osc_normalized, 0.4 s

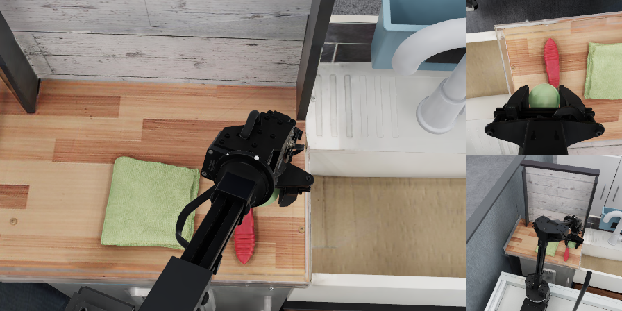R 289 -82 202, -2 1 -100, 3 100 1, 40. Camera 82 -69 904, 33 3 -94, 9 -100 0

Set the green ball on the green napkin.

[-0.029, 0.371, -0.033, 0.000, 0.003, 0.041, -0.10]
